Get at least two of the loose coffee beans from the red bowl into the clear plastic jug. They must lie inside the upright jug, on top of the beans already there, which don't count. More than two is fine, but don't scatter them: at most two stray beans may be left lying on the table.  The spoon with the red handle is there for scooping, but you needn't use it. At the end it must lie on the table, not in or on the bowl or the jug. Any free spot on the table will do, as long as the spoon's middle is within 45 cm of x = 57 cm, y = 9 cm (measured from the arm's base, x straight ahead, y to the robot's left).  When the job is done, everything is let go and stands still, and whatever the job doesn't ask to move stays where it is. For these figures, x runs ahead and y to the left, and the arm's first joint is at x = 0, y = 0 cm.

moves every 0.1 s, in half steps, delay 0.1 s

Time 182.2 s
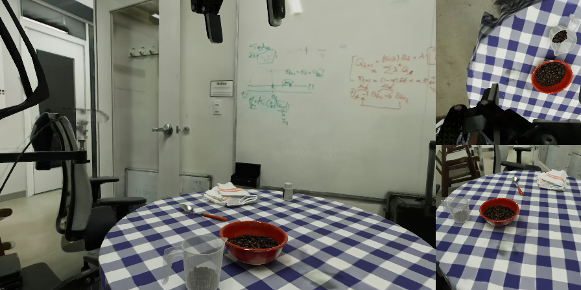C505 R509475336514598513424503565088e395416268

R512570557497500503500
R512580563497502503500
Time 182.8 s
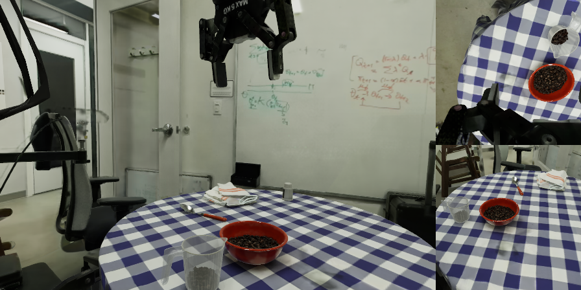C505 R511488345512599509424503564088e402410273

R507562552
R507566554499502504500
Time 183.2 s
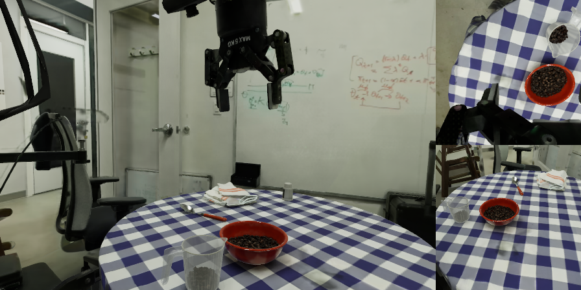C505 R513498352510599508423502564088e411406280

R507562552
R509566553497502505500
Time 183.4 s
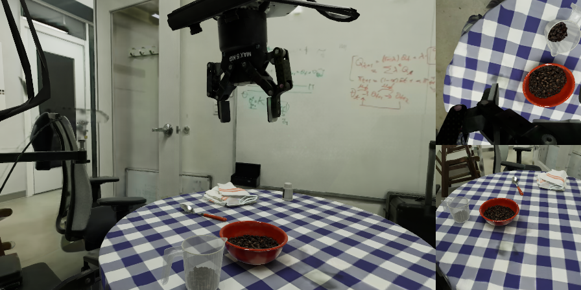C505 R513502355509599507423502564088e414404282

R510568557
R512574565499502504500
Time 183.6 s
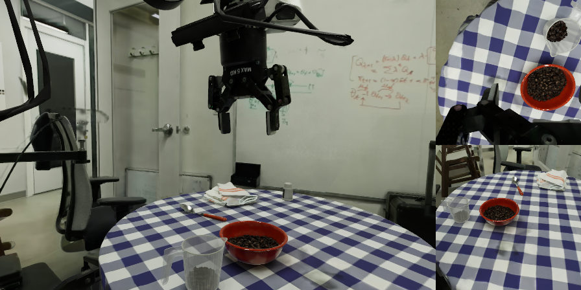C505 R513508359508600506423502564088e419402287

R511558553
R514560556497504505500
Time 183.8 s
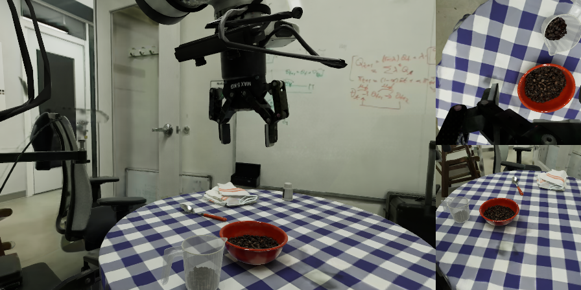C505 R514513362507600506423502563088e423401290

R517562560
R519570567497502505500
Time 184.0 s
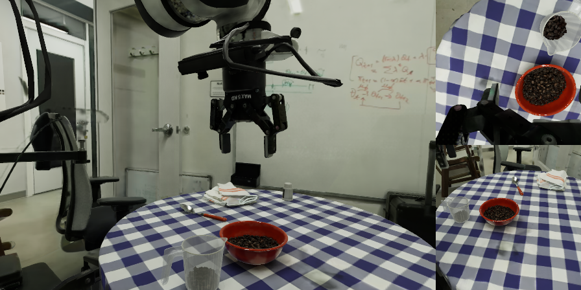C505 R514518365506600505423501563088e427400295

R516558556
R516562558
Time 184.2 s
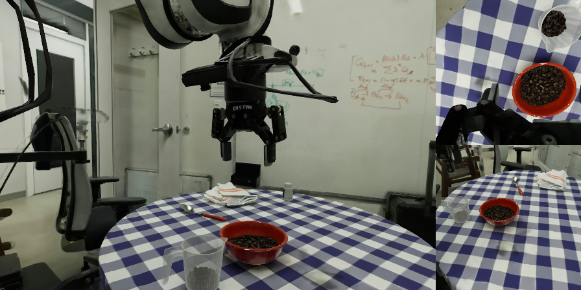C505 R515522369505600504423501563088e431400300

R517566562497504503500
R517572568497504503500
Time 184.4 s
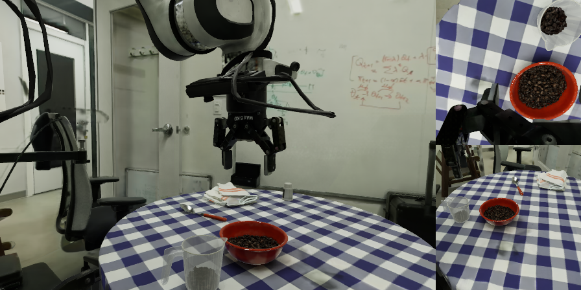C505 R515527372504600503422501563088e435400305

R514558556
R516564558499502504500
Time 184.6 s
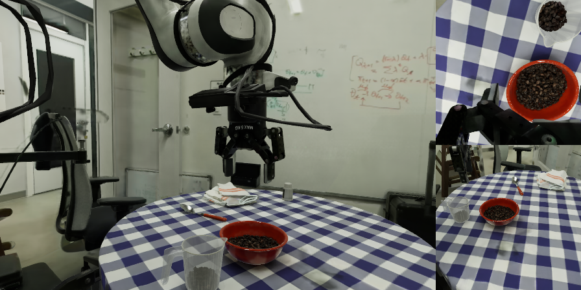C505 R516532376503600502422501563088e439401310

R519568561499502504500
R521576567499502504500
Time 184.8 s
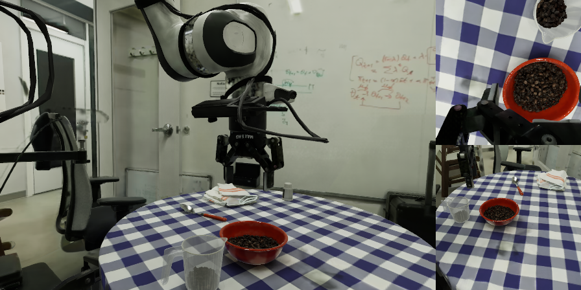C505 R516536379502600501423501563088e443402315

R518560555
R518566557
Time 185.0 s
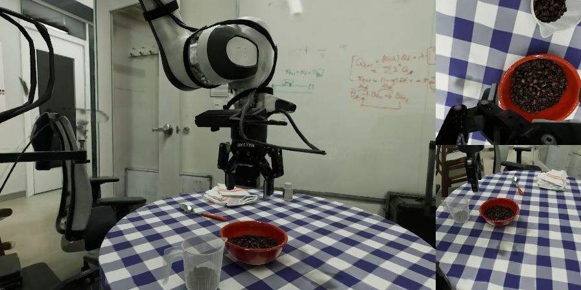C505 R517541382501600500423500564088e446404320

R519570559
R519572561
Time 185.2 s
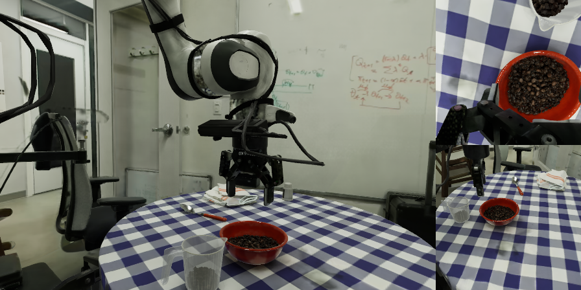C505 R518544385500600500423500563088e449405324

R516562554
R516558548
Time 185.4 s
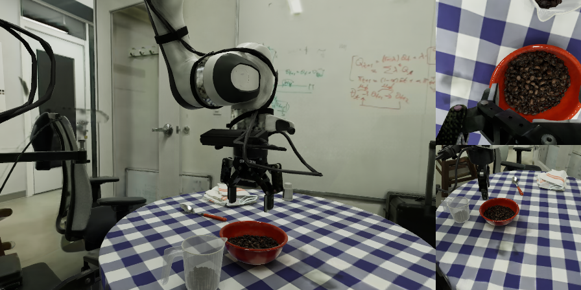C505 R519550389500600500423500563088e453408330

R516550541
R517544537
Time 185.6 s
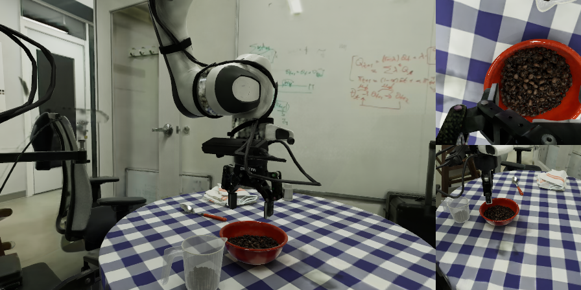C505 R519554391500600499423500563088e455410333

R515538533
R514532530
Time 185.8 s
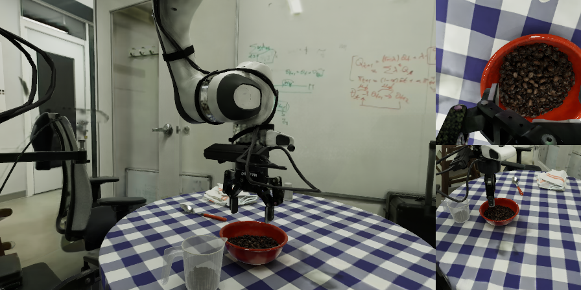C505 R520558393500600499423500563088e457412336

R511526528
R510522524
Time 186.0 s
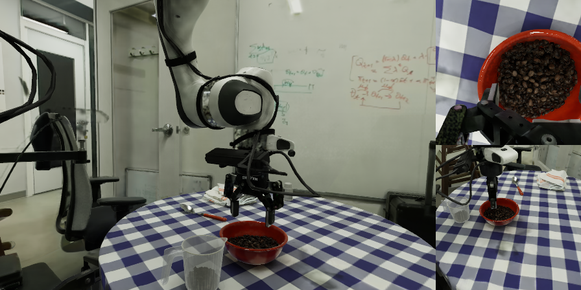C505 R521560394500600499423500563088e459414338

R508520523
R508520523
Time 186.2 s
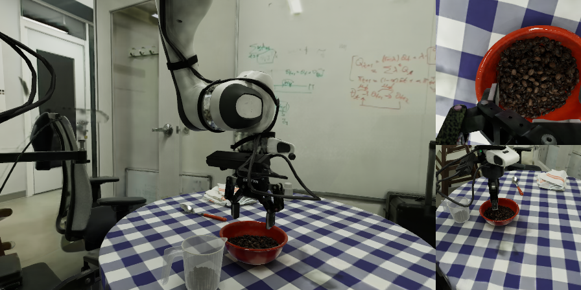C505 R521561395500600499423500563088e460415339

R508520523
R507514519
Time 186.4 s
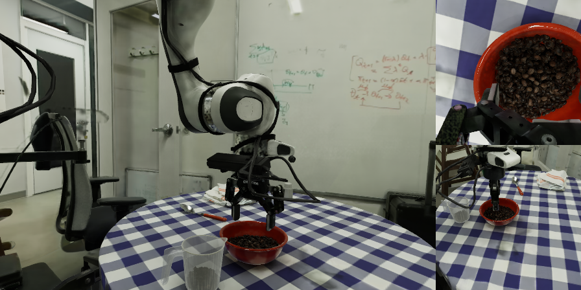C505 R522563396500600499423500563088e460416341

R506510515
R505504513
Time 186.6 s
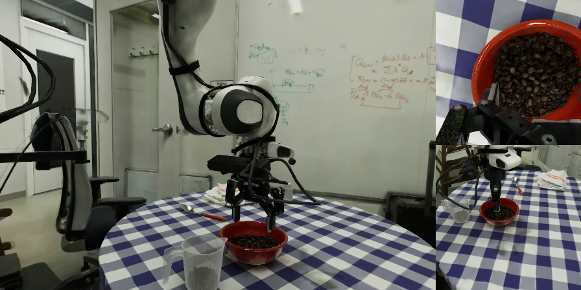C505 R522564397500600499423500563088e461416341

R503502512
R503500512
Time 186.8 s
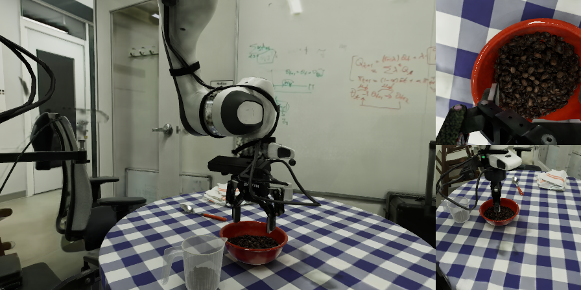C505 R522564397500600499423501563088e461417342

R502500510
R502502508
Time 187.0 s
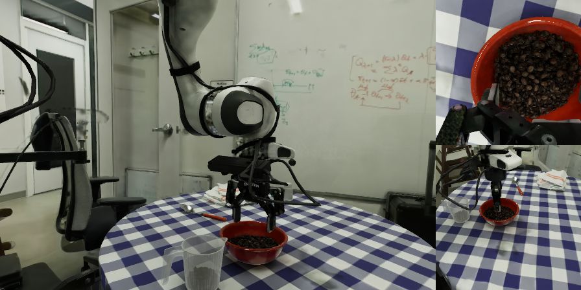C505 R522564397500600500423500564088e461417342

R501502506
hold
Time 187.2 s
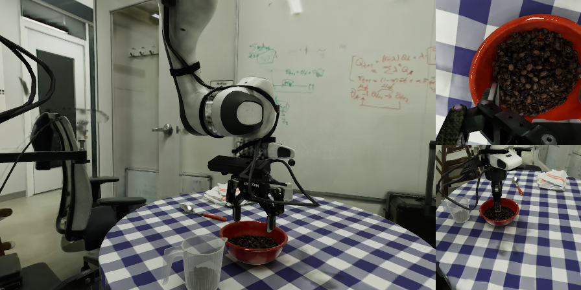C505 R522564398500600500423500564088e461417342

hold
hold
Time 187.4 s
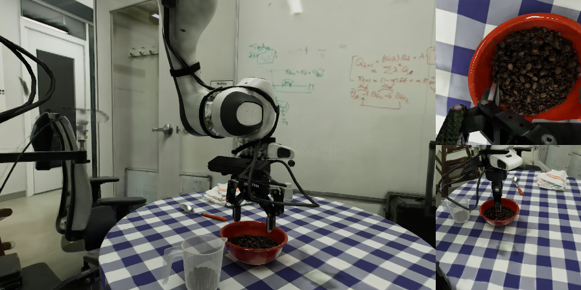C505 R522564398500600500423500564088e461417342

hold
hold
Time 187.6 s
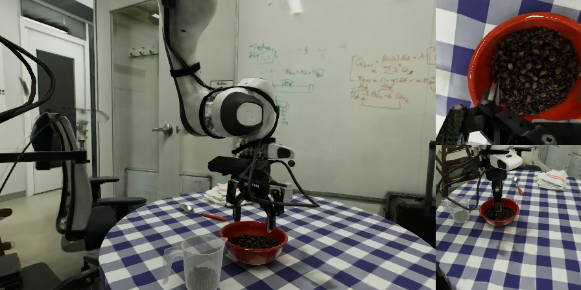C505 R522564398500600500423500564088e461417342

R502502485500484500460
R505504470500470500460
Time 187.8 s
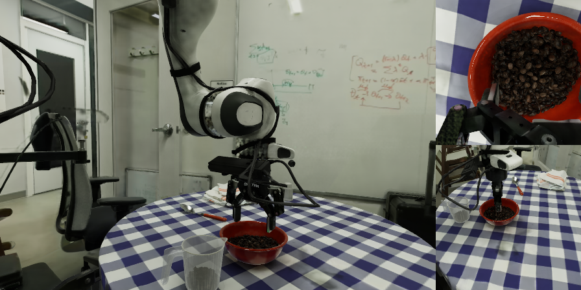C505 R522564398500600501423500564088e461417342

R507510461500460500460
R505514455498454500460
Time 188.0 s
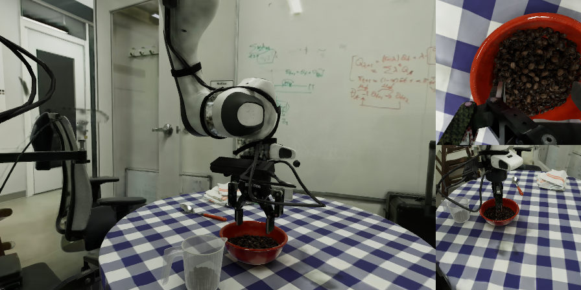C505 R523565397500600501418500557070e462417342

R500518459498450500468
R497518464498450499477
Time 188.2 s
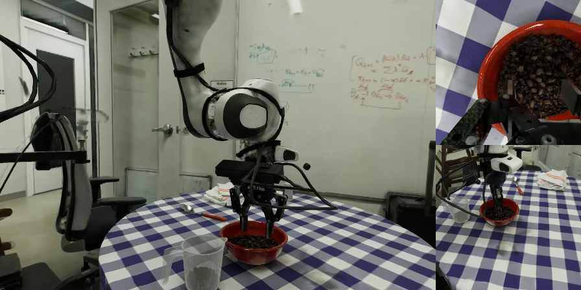C505 R524565395500600501413499550056e463417341

R495514472500462498487
R495514479500466498500
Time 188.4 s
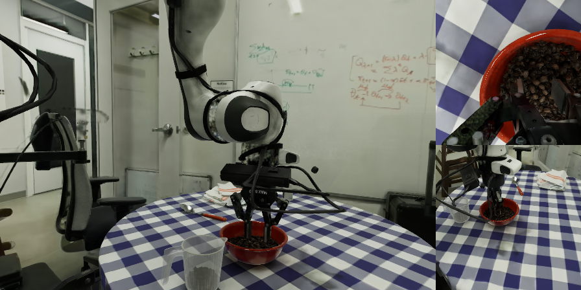C505 R525567393499600501407499537034e465418340

R496514483500466498500
R496514484497466497500
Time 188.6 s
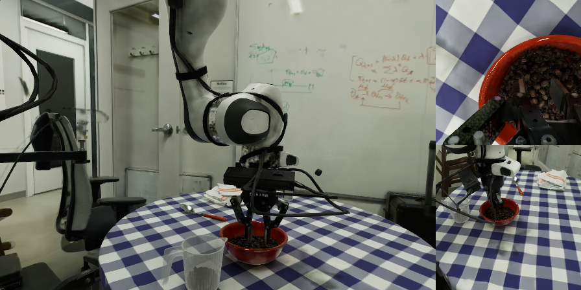C505 R524568392499600501404499529033e466418340

R496516484497476497500
R495518487498486499500
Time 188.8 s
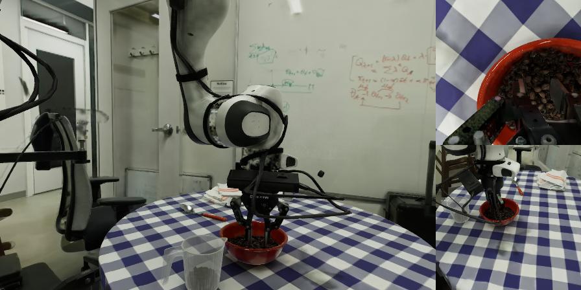C505 R525569392499600501402499522033e467419340

R495516489498492499500
R495510489
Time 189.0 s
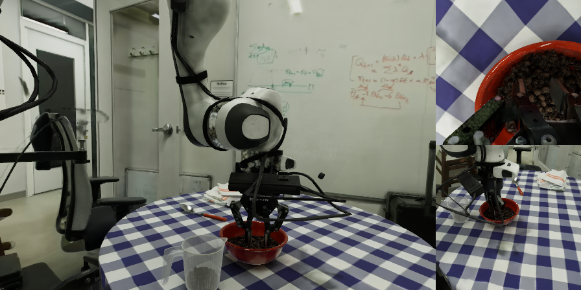C505 R524571392499600501402499519033e467419340

R498506490
R500500490
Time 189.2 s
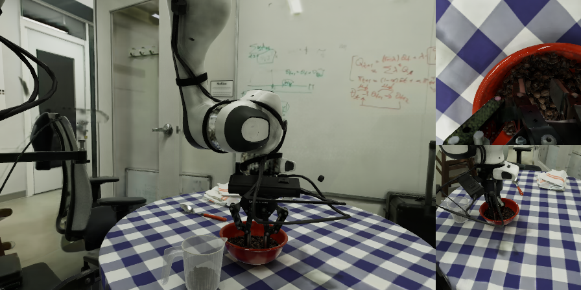C505 R524572391499600501402499518033e468420340

R500498492
R500498492
